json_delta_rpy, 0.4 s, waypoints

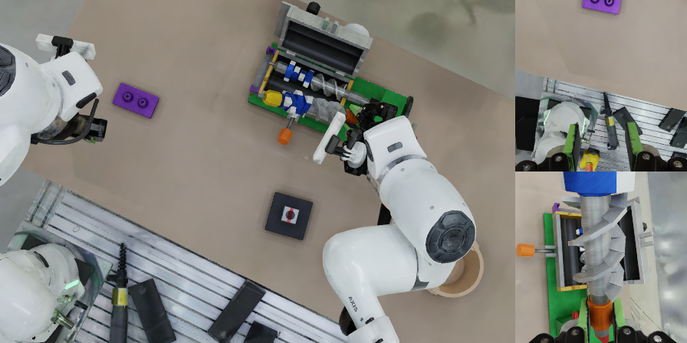R 535 -40 291, 44 49 -75, 87 -3 50, 21. L 305 350 344, 0 -1 -100, 29 -96 1, 44. Camera 275 16 1325, 10 5 -99, 44 -90 0

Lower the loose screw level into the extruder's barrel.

{"right": {"position": {"x": 31.5, "y": 0.3, "z": -39.2}, "rotation": {"roll": -7.3, "pitch": -5.2, "yaw": -4.2}, "grip": 0.00}, "left": {"position": {"x": -2.3, "y": 5.6, "z": -0.3}, "rotation": {"roll": 0.5, "pitch": -0.3, "yaw": 0.1}, "grip": 0.51}}
